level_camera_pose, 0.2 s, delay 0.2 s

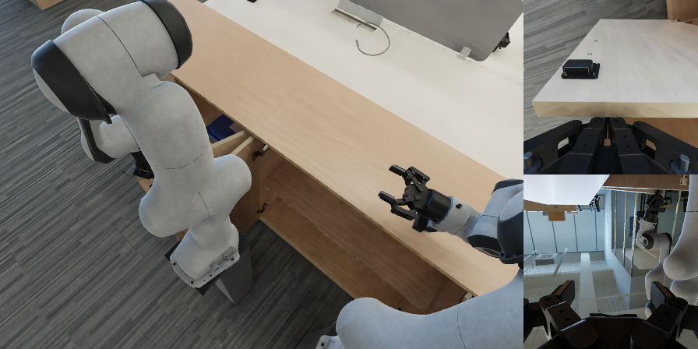R 337 717 391, -86 -12 49, -50 -1 -87, 85. L -348 905 501, 16 95 -28, 87 0 49, 1. Camera 1278, 0 87 50, 100 0 0
R584679348414488549450499413085 L413726375516595472587500549001

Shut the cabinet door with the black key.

L407728389507598484594499534000
